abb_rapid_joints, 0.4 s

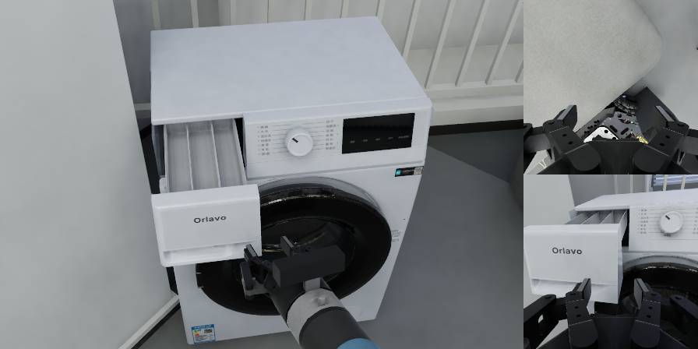R joints -216 -105 144 -200 -84 3, 467 -392 361, 82 -47 -32, -52 -85 -8, 50. L joints -204 -116 117 -90 -90 17, 329 250 303, -3 1 -100, -65 -76 2, 85. Camera 172 8 1021, 44 -56 -70, -78 -62 1
T_ROB_R: MoveAbsJ [-215.7,-104.9,143.8,-200.2,-84.0,2.8], vmax, fine, tool0;
T_ROB_R: g_MoveTo 50.2;
T_ROB_L: MoveAbsJ [-204.2,-115.5,117.0,-89.6,-90.1,16.7], vmax, fine, tool0;
T_ROB_L: g_MoveTo 85.0;

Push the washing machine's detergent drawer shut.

T_ROB_R: MoveAbsJ [-206.9,-95.9,136.4,-203.2,-89.9,0.1], vmax, fine, tool0;
T_ROB_R: g_MoveTo 50.0;
